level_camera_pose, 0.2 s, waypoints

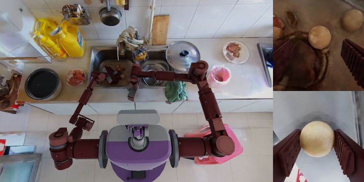R -25 1201 380, 0 100 0, 32 0 95, 38. L -177 1359 605, 53 79 31, 51 0 -86, 58. Camera 1221, -1 95 32, 100 1 0
R494800345500600500532500595038 L456840401553579531551500414058

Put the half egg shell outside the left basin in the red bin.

R498793346500600500532500595035
